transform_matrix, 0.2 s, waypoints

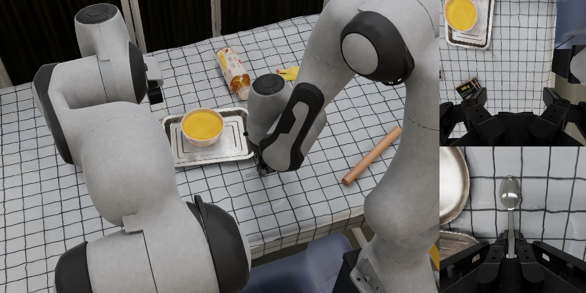R 347 -57 21, 1 1 -100, -100 0 -1, 8. L 326 250 306, -2 -1 -100, -100 0 2, 85. Camera -402 235 1225, 57 -14 -81, -27 -96 -3
right matrix: 0.001 -1.000 0.007 0.347 -1.000 -0.001 0.009 -0.057 -0.009 -0.007 -1.000 0.021; gripper: 0.008
left matrix: 0.000 -1.000 -0.023 0.326 -1.000 0.000 -0.009 0.250 0.009 0.023 -1.000 0.306; gripper: 0.085

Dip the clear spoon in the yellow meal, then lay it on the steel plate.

right matrix: 0.021 -1.000 -0.004 0.350 -1.000 -0.021 0.004 -0.057 -0.005 0.003 -1.000 0.081; gripper: 0.000
